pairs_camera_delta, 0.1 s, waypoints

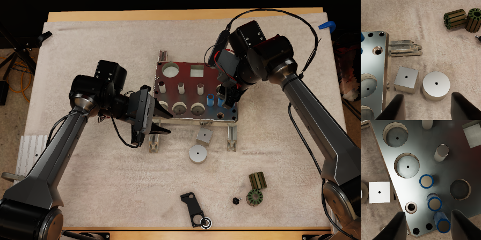R 111 -78 889, -29 20 93, 39 -87 31, 35. L -35 9 871, 79 30 53, -11 93 -36, 35. Camera 992, -6 -36 -93

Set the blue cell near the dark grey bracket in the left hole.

R: position x=+4 y=+3 z=-1 rotation rx=-0.2 ry=+0.3 rz=-0.1 grip=+1 | L: position x=+0 y=+0 z=+0 rotation rx=+0.2 ry=+0.2 rz=-0.2 grip=+1
